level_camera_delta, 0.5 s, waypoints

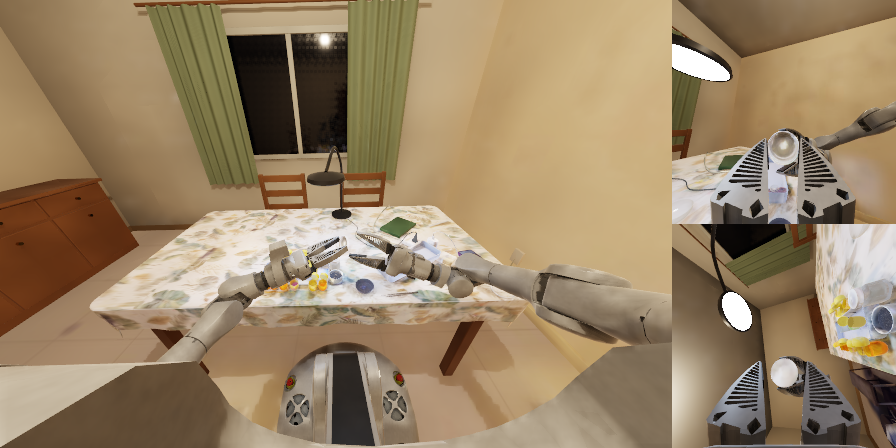R 61 378 517, -93 -26 25, -30 94 -15, 76. L 2 360 498, 90 -23 37, 36 -8 -93, 55. Base. Camera 594, -1 49 87, 100 2 0

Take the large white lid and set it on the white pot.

R469491485499500500502 L500500500500500500495 B500500500
